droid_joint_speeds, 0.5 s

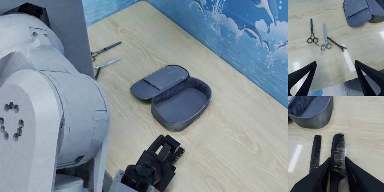R joints 40 -36 22 125 -34 -23 -26, 276 -156 18, 68 19 -70, 19 -98 -8, 35. L joints -58 11 13 -141 -1 43 22, 228 264 118, 61 -18 -78, -28 -96 0, 89. Camera -72 -476 948, 39 47 -79, 77 -64 0

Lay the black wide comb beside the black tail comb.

[0.00, 0.00, 0.01, 0.00, 0.00, 0.00, -0.01, 0.71, 0.00, 0.00, 0.00, 0.00, 0.00, 0.00, 0.00, 0.04]
